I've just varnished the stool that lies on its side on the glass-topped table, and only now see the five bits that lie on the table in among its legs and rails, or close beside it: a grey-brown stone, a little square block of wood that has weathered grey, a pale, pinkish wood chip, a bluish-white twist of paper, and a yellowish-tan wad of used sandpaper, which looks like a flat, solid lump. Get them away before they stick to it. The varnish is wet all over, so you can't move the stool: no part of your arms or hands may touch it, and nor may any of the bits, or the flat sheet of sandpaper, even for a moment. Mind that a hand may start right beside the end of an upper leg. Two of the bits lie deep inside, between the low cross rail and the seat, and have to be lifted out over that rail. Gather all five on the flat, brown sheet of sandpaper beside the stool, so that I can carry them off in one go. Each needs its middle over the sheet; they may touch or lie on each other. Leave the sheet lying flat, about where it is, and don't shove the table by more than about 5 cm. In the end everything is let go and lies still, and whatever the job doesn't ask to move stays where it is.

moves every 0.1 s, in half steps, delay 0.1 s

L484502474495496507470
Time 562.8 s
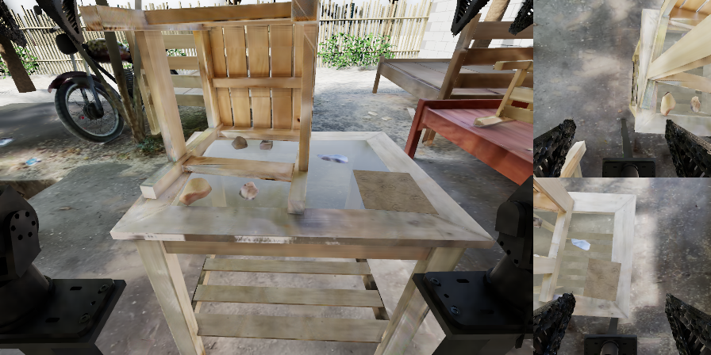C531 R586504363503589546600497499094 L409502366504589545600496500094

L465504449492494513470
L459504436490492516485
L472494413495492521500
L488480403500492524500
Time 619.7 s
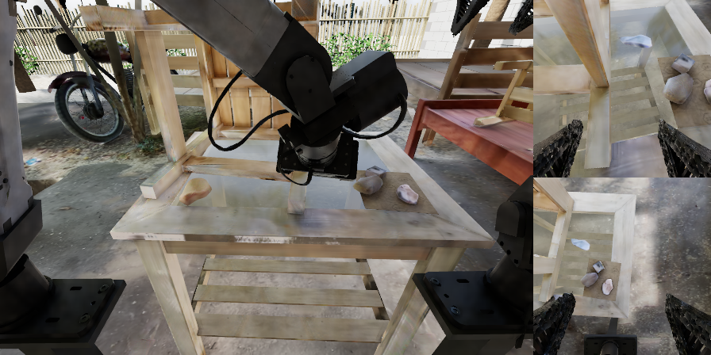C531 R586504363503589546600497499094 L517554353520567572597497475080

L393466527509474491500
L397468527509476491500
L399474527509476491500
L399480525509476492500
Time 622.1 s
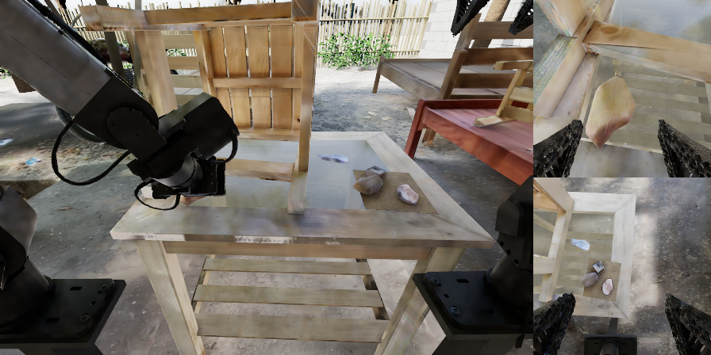C531 R586504363503589546600497499094 L461565356496568573600498507080

L479480509508494501500
L481482507509494503500
L481482507509494503500
L483484505507494503500
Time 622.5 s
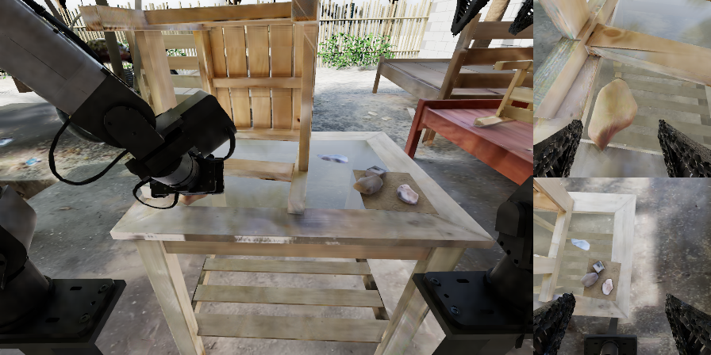C531 R586504363503589546600497499094 L460564357496567574600497508080

L485490505505496503500
L488498500
L491502497
L495502497
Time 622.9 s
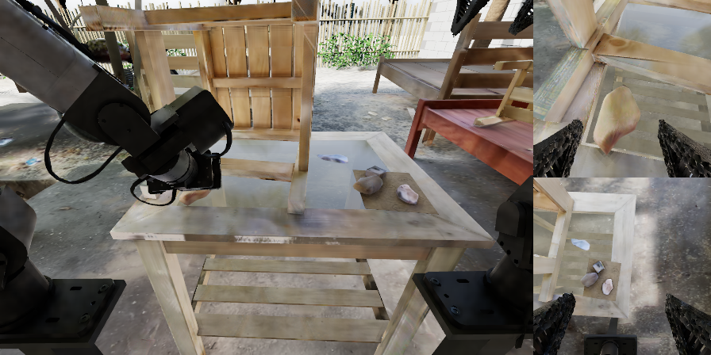C531 R586504363503589546600497499094 L458562357494565576599497510080

L497502496
L497502496
L500502498
hold
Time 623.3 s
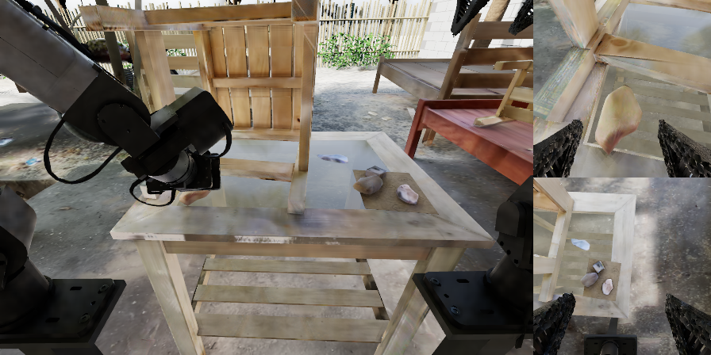C531 R586504363503589546600497499094 L458563357494565576599498510080

hold
hold
L504522513499504496500
L506544527501508494500
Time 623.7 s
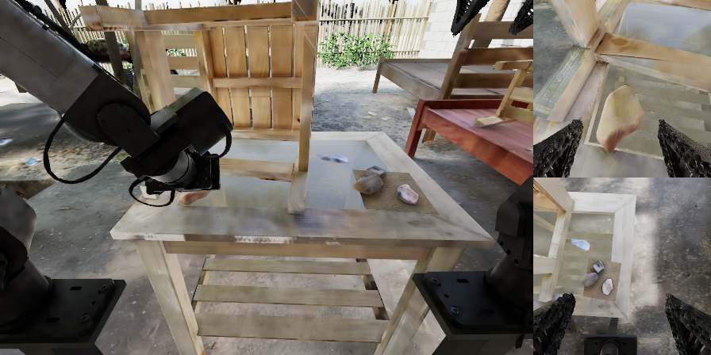C531 R586504363503589546600497499094 L458563357493565576599499510080

L503556534501506494500
L509558533499506492500
L520538525500504490500
L519532515500504490500
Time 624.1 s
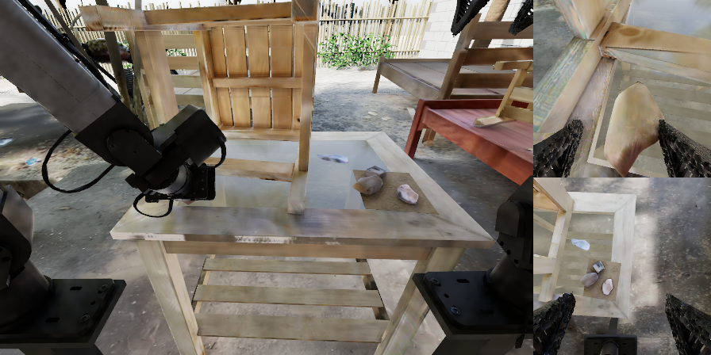C531 R586504363503589546600497499094 L454570361491564576599501511080

L519524505497504494500
L523510504499504492500
L523504506499504492495
L523504506499504492495
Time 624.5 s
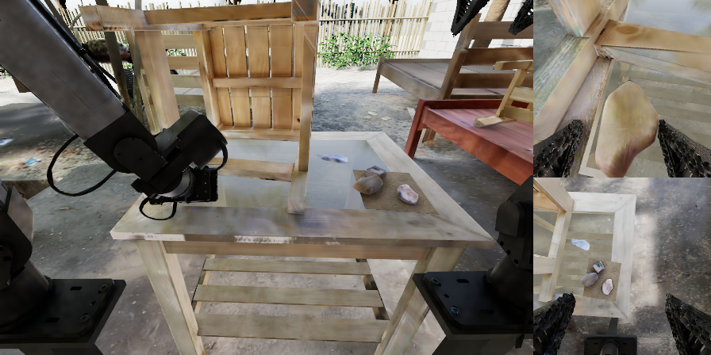C531 R586504363503589546600497499094 L455572362491564576599501511078

L523504506499504492492
L523504504499504492492
L523504504499504492492
L521504505499504492492
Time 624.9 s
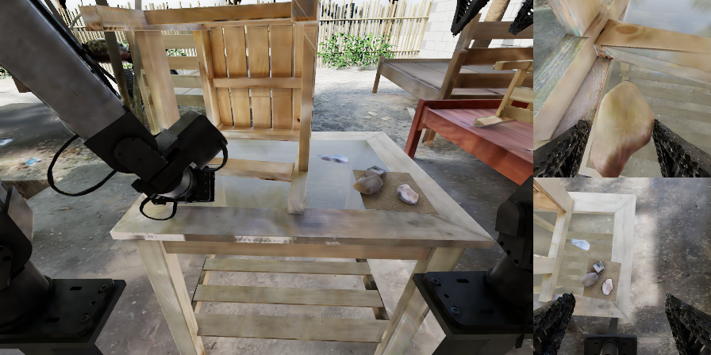C531 R586504363503589546600497499094 L455572362491564576599501511066

L517504505499502494492
L512502502497502496492
L508502501497502496492
L502502498498500498492
